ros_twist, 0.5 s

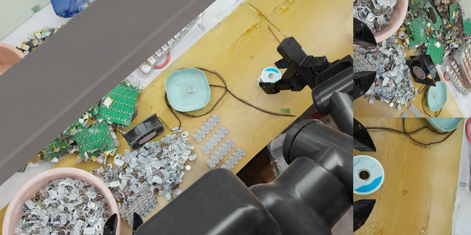R 220 -507 56, 50 7 -86, 14 -99 0, 80. L 190 113 187, 54 -45 -71, -64 -77 0, 42. Camera 119 -2 1168, 18 -17 -97, -68 -73 0

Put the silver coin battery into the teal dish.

right_twist: {linear: {x: -0.010, y: 0.000, z: 0.044}, angular: {x: 0.02, y: 0.00, z: 0.01}}
right_gripper: {position: 0.089}
left_twist: {linear: {x: 0.000, y: 0.000, z: 0.000}, angular: {x: 0.00, y: 0.00, z: 0.00}}
left_gripper: {position: 0.043}
